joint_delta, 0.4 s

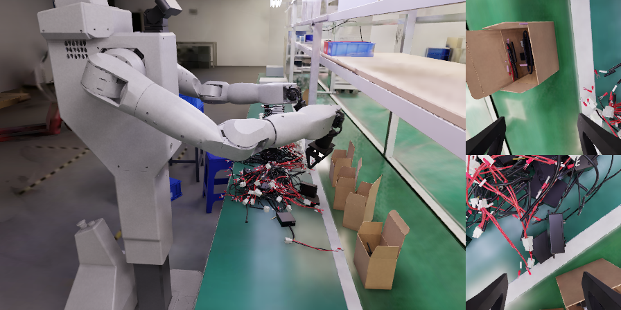R joints -63 -7 64 54 16 13 92, 668 100 187, -23 22 -95, 59 81 5, 64. L joints 39 57 -38 -88 -26 5 63, 702 397 229, 50 -12 -86, -84 19 -52, 64. Torso joints -299. Base. Head 0 54. Camera 467 -1195 685, -9 94 -34, 100 10 0

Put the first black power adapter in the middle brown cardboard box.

R472536566442447533487501 L493517508503510486495502 B500500501
